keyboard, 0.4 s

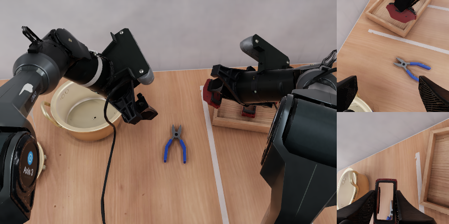R 106 592 518, -59 63 51, 75 66 5, 29. L -51 571 475, 54 80 27, 41 3 -91, 81. Camera 713, 0 79 61, 100 0 0

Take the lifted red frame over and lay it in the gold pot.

R> a6 r5 s9 i1 q1 j4 x7 L> d39 r2 w10 i3 e10 l1
